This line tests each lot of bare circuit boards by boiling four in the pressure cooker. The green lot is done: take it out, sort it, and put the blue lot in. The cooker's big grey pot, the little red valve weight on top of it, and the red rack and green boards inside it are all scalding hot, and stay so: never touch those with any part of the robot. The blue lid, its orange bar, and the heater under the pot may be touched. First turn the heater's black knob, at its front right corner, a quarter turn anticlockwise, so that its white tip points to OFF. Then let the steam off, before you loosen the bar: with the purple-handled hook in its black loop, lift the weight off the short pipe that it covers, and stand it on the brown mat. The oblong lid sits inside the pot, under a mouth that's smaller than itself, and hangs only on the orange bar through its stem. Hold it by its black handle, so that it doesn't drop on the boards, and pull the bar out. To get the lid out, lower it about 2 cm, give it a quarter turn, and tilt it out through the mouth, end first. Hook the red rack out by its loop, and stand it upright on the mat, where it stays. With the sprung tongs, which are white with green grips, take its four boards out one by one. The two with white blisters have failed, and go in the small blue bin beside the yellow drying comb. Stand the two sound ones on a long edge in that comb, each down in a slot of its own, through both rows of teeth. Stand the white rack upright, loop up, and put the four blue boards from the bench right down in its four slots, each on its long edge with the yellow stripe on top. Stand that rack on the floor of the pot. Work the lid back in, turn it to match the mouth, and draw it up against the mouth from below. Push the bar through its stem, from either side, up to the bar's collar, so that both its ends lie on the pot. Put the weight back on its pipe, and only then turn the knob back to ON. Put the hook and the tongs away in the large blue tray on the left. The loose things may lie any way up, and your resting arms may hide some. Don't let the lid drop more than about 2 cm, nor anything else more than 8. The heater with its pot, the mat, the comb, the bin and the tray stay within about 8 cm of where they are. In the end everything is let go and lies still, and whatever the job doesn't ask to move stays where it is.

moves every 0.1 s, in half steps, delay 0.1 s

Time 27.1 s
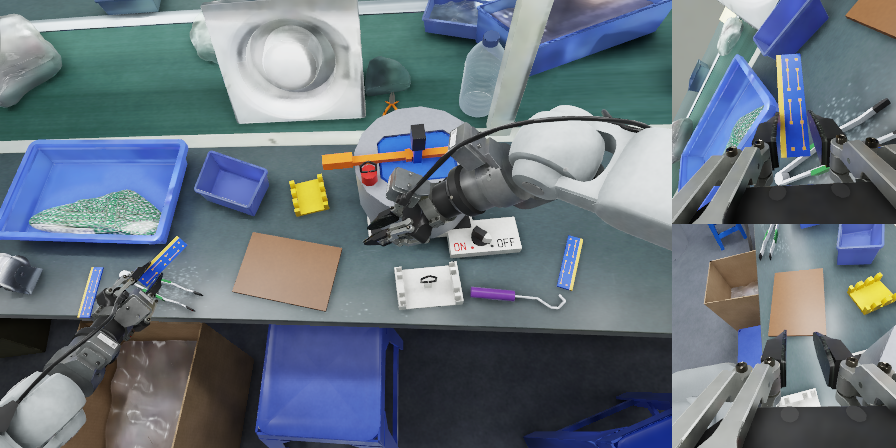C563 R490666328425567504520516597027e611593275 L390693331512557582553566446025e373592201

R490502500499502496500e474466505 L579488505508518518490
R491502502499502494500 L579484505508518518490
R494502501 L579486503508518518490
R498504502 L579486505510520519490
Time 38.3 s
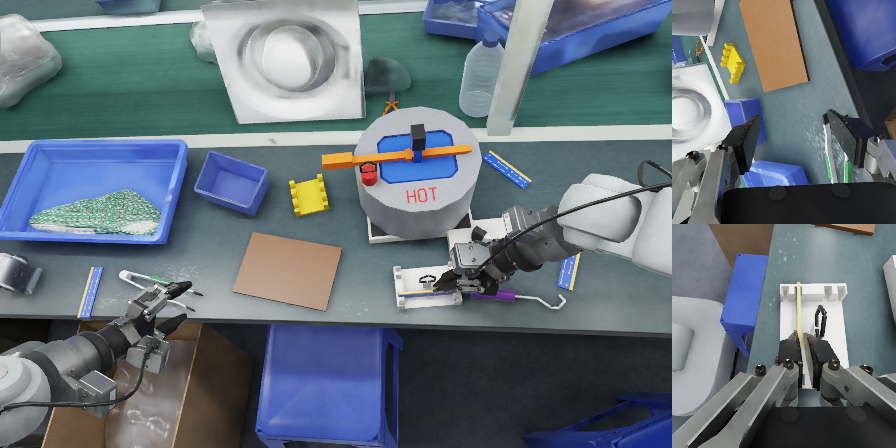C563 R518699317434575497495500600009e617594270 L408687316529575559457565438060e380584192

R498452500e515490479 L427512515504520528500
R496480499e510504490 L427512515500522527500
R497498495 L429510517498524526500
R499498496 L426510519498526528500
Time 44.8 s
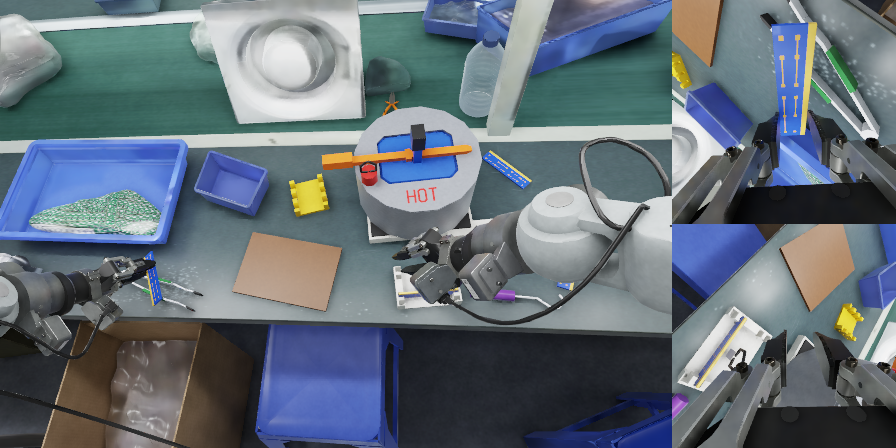C563 R503680322440576525446438558027e613580266 L386696336524583550420546461025e380575230

R471482500530476494500 L570486499504478470490
R471482500532476495500 L570488499500478471490e504494493
R471482500532478495500 L572488499498478471490
R474484498530478492500 L571488501493478474490
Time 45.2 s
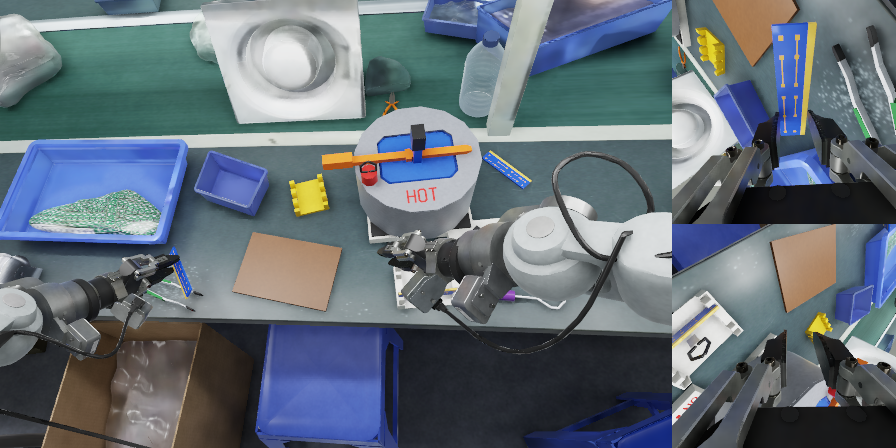C563 R498676324438571533436430532027e610577266 L400694336532576556440562450025e380574228

R473486500530478492500 L571488501489480475490
R475484503530478494500e489494506 L572482505482482478490
R476486499530478494500e491496506 L571484505478482479490
R473484500530480494500 L572482505476484480490
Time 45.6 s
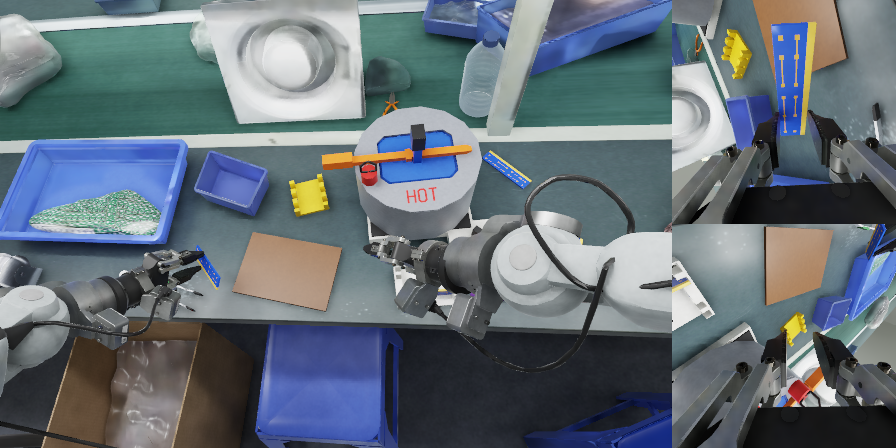C563 R493673325436566539430429505027e607574266 L413692336537576554460565435025e382572229

R472486498530478494500 L573486501473484482490
R484494499517488496500 L571486503470484485490
R498504498 L573488501470484487490
R500504498 L571488501471484492490e518486530
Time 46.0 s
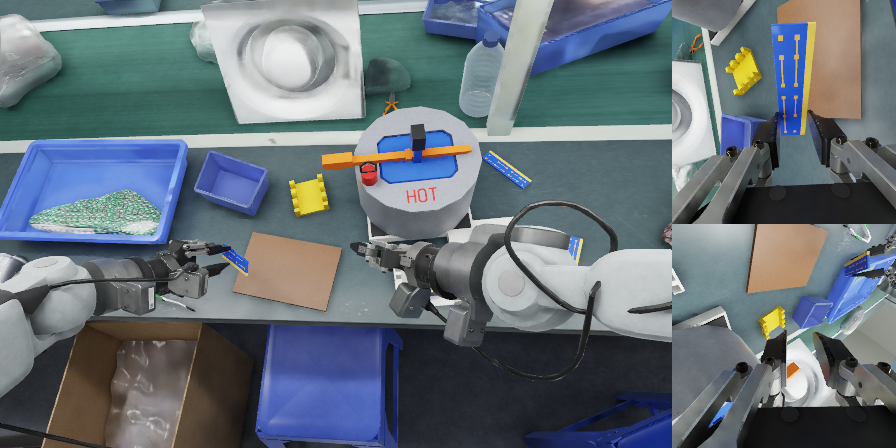C563 R489670326433561542428432485027e605573267 L426690336540581543479554418025e385568234

L573490495469484493490e518488532
L577488496469484493490
L575490496471484494490
L573492495470484496490
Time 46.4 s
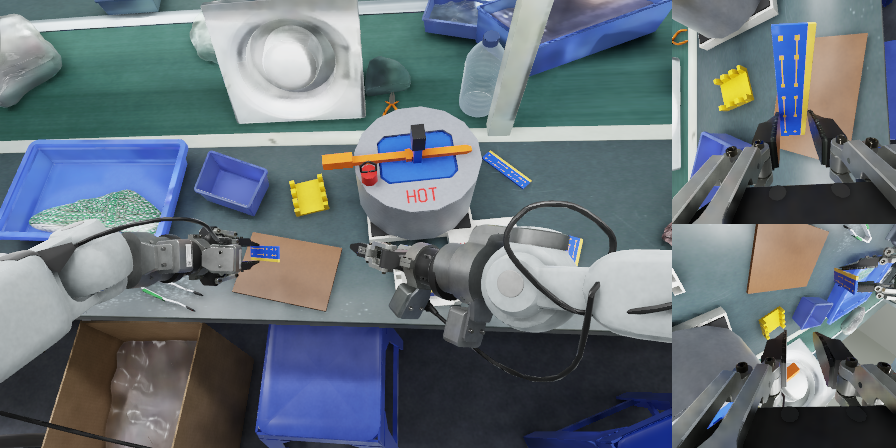C563 R489670326433562542428432486027e604573267 L440688335541587529493534406025e390565241

L571492495468484497490
L570490497470484496490
L570492499470482496490
L564494497472484496490
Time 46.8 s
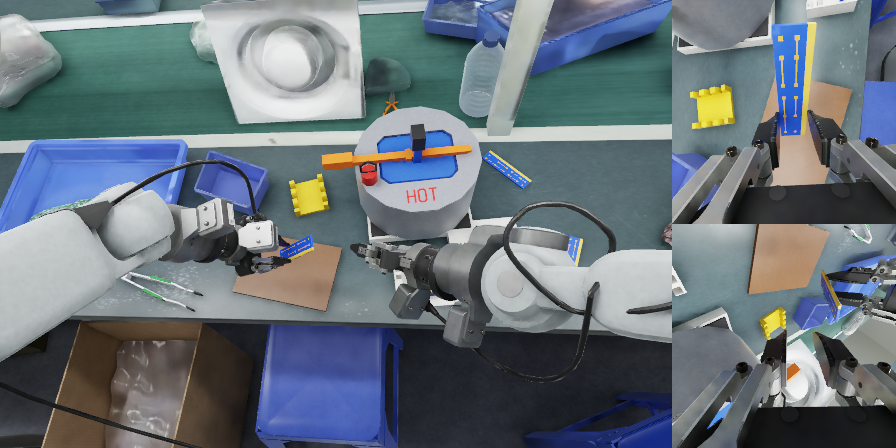C563 R489670326434562542428432486027e604573267 L455687333542590514507512401025e397562251

L555494500476488497490
L543496499480490498490
L524496501490494500490
L520498500492496500490
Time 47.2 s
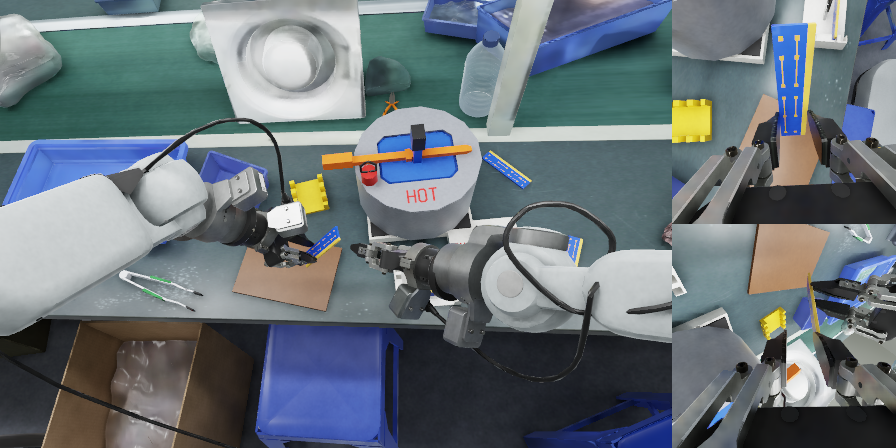C563 R489671326434562542428432486027e604572267 L464686331543590504516496401025e403560258

L521498498490494500490
L523498499490494498490
L518498500492496498490
L515498499494496501490
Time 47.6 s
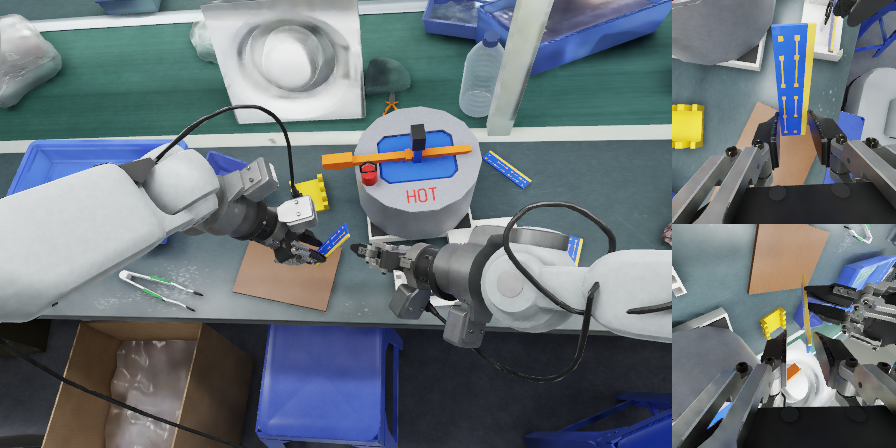C563 R489671326434562542428432486027e604572267 L468685331544590499519490402025e406560261

L515498499494496501490
L513498499494496499490
L512500501494498499490
L512500501494498501490
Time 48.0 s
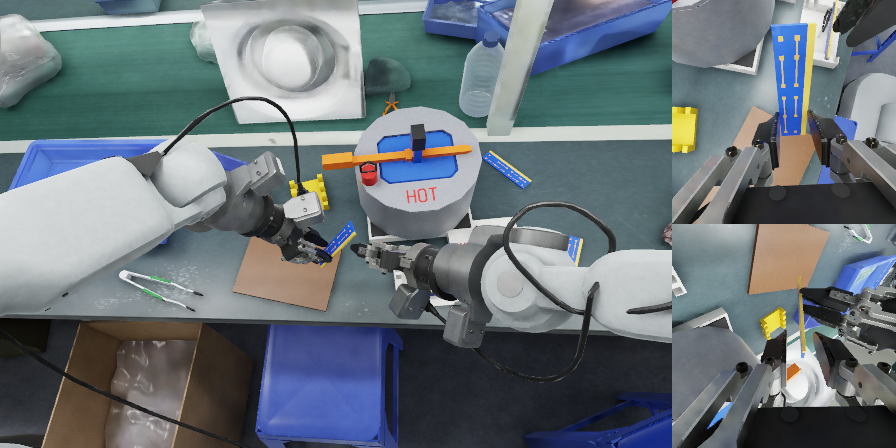C563 R489671326434562542428432486027e604572267 L471685330544590497522486403025e408560263

L508500500
L504500499
hold
hold
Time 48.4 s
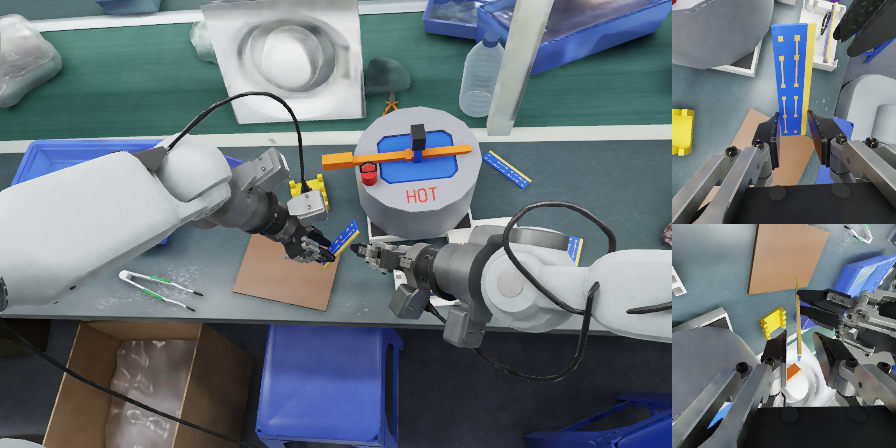C563 R489670326434562542428432486027e603573268 L472685330544590495522484404025e409560264

hold
R482516508504502501492
R463530519505504503492
R457536517503502503494
R465528521
R479514514502500502480
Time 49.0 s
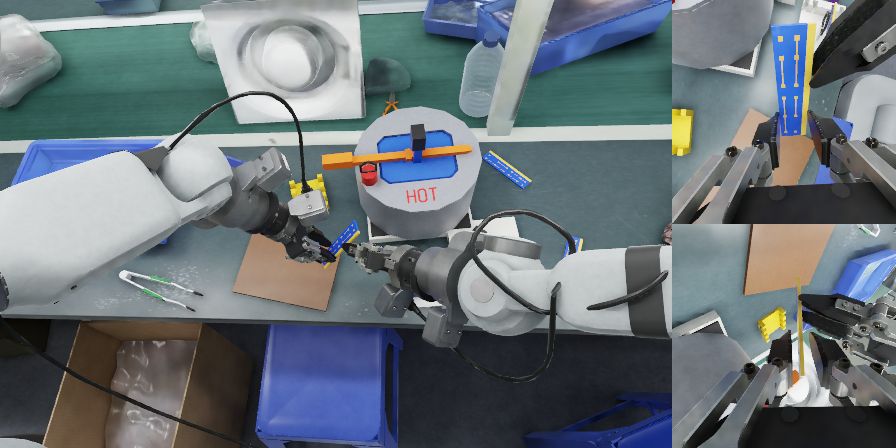C563 R483676329434560545428432485020e598575274 L472685330544590495523484404025e409560264

R491502506500500502480
R496498499500500500489
hold
hold
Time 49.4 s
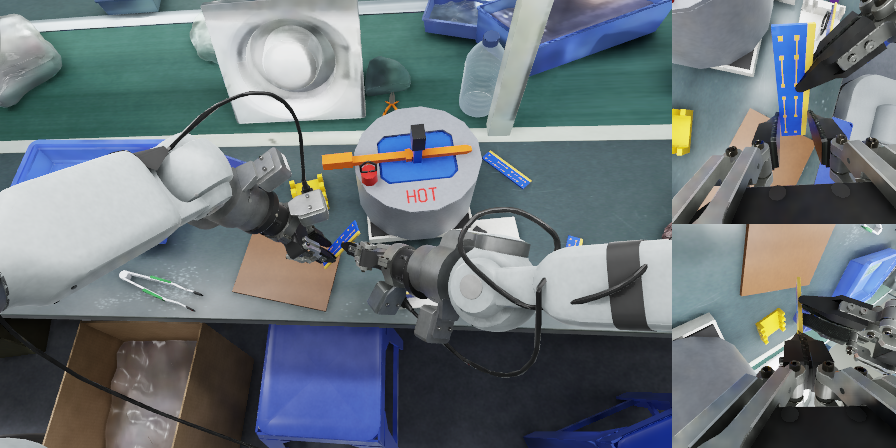C563 R482677330434560545428432486003e596576277 L472685330544590495523483404025e409560264

hold
L500498502500500498522
L500498502500500498522
L500500500500500500519
L498500500500500500506
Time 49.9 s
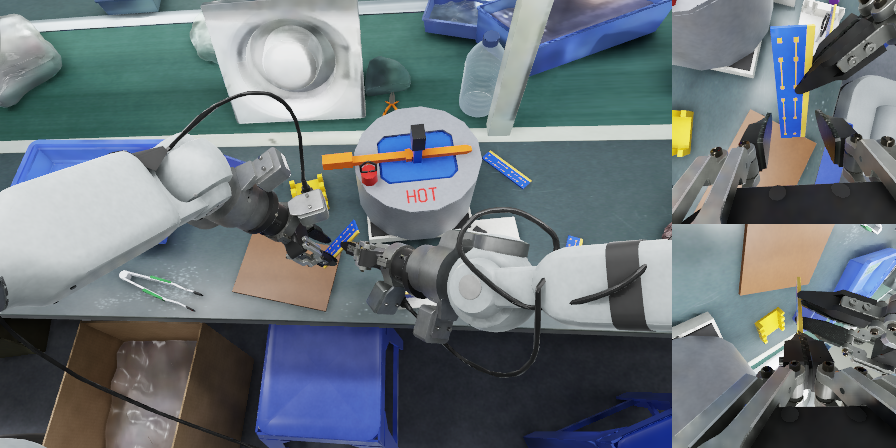C563 R482677330434560545428432485003e595576277 L472685330545589495522484404042e409560264

hold
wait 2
L488472499
L474446498
L468430505
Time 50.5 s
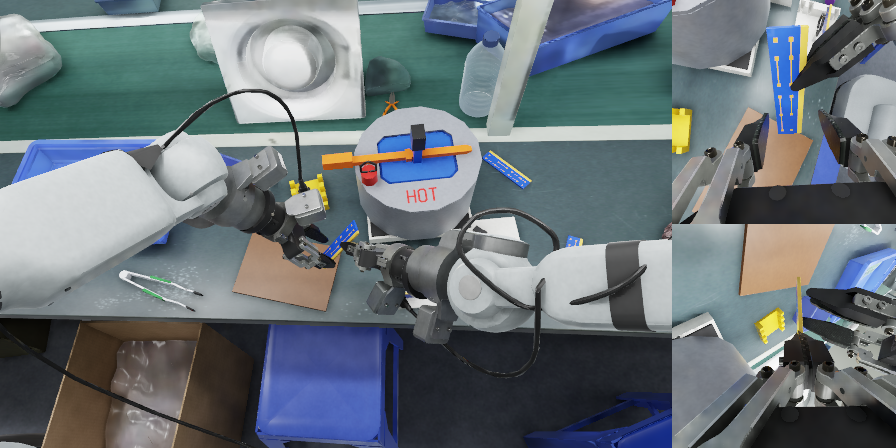C563 R482677330434560545428432485003e596576277 L471682329545589494522483404045e408559262

L478458506
R513504499487508503497 L496488483512494490525
R525508499472516506497 L506506454519492478525
R532508503468520507497 L510510433520494472518
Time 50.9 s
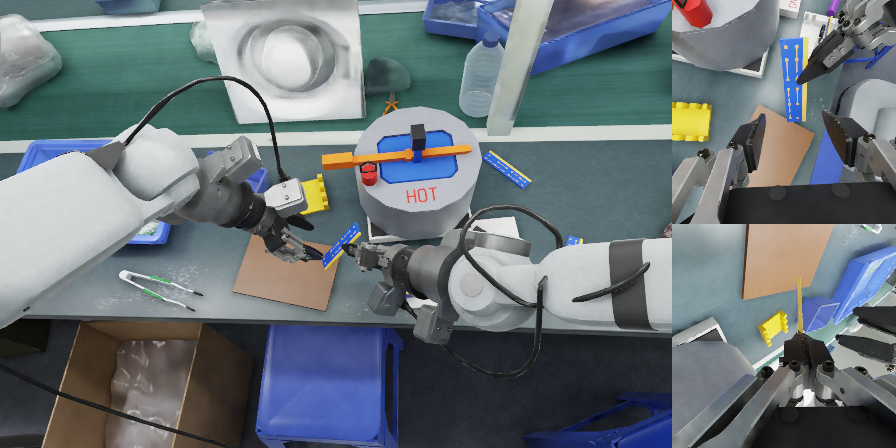C563 R483678329435562543429430493003e597577276 L468675329549587501524488404058e402559252

R531506507470522508497 L510510433521494470505
R532508503470522508497 L512508433521494470500
R532508503468522507497 L512508433519494469500
R532508505468520507497 L512506443516494475500
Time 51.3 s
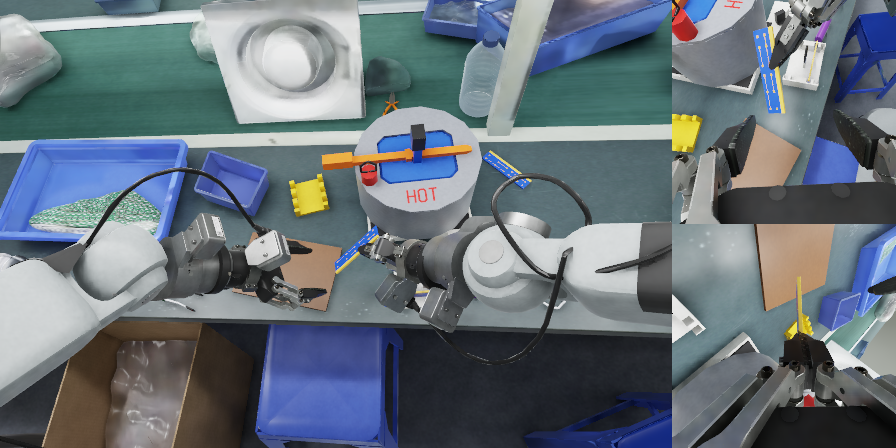C563 R489680328438568538433428520003e603580274 L469677318565574517526499404069e385568234

R531506507470520508497 L510508455512494482500
R532506505470522508497 L507504467511496486500
R532506505468522507497e528528494 L504504470509496486500
R532508505468520507497e528528494 L503504476507496487500
